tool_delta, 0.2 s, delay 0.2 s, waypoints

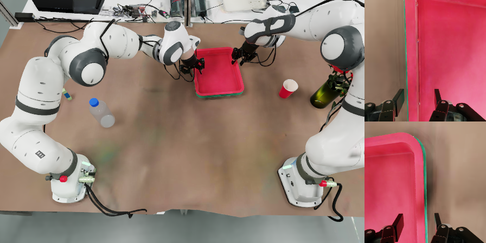R 306 975 840, -31 95 -4, 95 31 9, 51. L 70 975 767, 33 94 5, 94 -33 10, 50. Camera 1034, -1 90 43, 100 1 0

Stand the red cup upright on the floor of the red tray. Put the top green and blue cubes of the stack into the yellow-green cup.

R475524419495495491499 L490446407501498500501
